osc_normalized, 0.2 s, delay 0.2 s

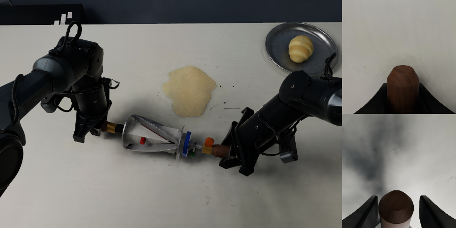R 302 -103 40, -14 47 -87, -94 22 27, 41. L 381 188 32, -11 6 -99, 96 -25 -12, 27. Camera 66 22 640, 49 -1 -87, -1 -100 0

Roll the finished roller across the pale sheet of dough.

[0.003, 0.001, 0.000, 0.000, 0.000, 0.000, 0.26, 0.000, 0.000, 0.000, 0.000, 0.000, 0.000, 1.00]
